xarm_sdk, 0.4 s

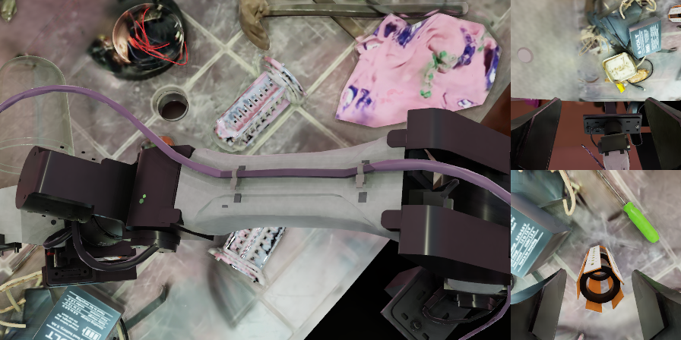R 356 64 83, 37 49 -79, 80 -60 0, 70. L 272 269 310, 44 -1 -90, -2 -100 0, 87. Camera 149 0 764, 18 -19 -96, -71 -70 0
right.set_servo_cartesian([356.2, 64.3, 82.8, 179.7, -37.5, 53.4])
right.set_gripper_position(688)
left.set_servo_cartesian([272.3, 269.0, 310.1, -180.0, -26.4, -1.2])
left.set_gripper_position(850)

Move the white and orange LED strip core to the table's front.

right.set_servo_cartesian([356.2, 63.4, 79.8, 180.3, -37.7, 54.1])
